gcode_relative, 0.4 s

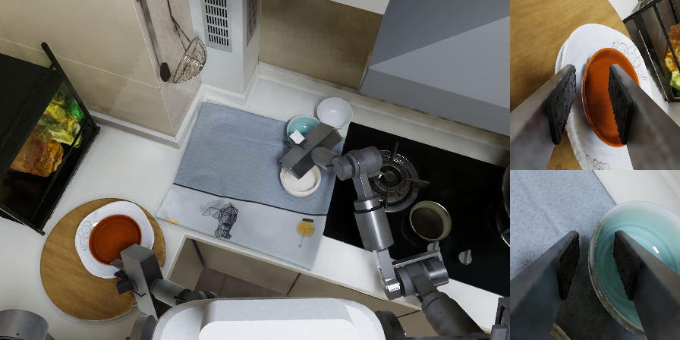R 632 -118 52, 62 28 -73, 62 -75 24, 28. L 246 354 95, 38 70 -61, 72 19 67, 25. Camera 12 32 1244, 40 -3 -92, -2 -100 2

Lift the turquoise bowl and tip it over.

T1 G91 G1 X-0.1 Y0.5 Z-2.2 A0.3 B-0.2 C-0.3 S0.0
T2 G91 G1 X0.0 Y0.0 Z0.0 A0.0 B0.0 C0.0 S25.2
